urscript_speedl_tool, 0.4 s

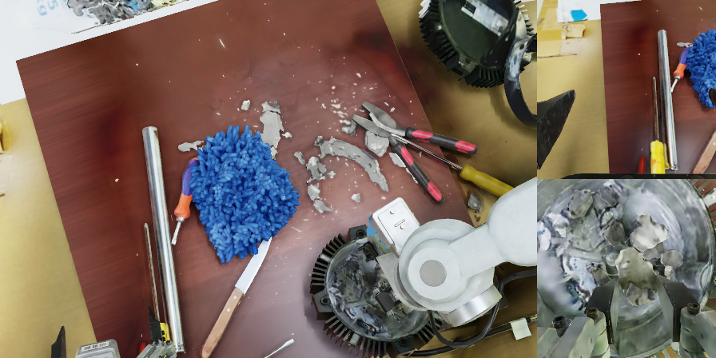R 174 1132 177, -2 100 5, 85 -1 53, 30. L -191 985 126, -19 57 80, 97 1 22, 101. Camera 1194, 0 96 29, 100 0 0

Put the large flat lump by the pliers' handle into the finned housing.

speedl(in_tool([0.012, 0.005, -0.009, 0.00, 0.00, 0.00]), a=5) # right
rq_move(147) # right
speedl(in_tool([0.000, 0.000, 0.000, 0.00, 0.00, 0.00]), a=5) # left
rq_move(0) # left
